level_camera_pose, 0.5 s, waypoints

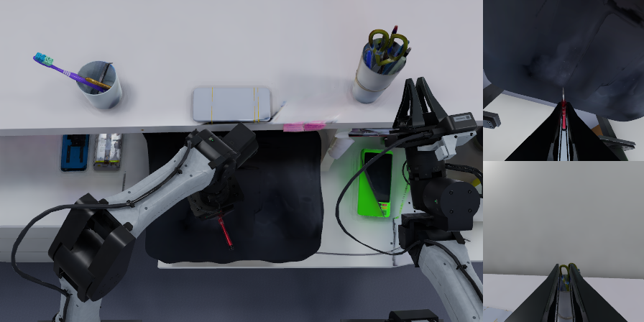R 280 649 373, -17 -42 89, 98 5 20, 16. L -40 962 252, 4 98 -18, 92 3 38, 9. Camera 1049, 1 93 36, 100 -1 0
R570662343483458589598505520016 L490741313504598482592503538009

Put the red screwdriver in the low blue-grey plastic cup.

R570662343484458589598505520017 L466709329480591537598515514003
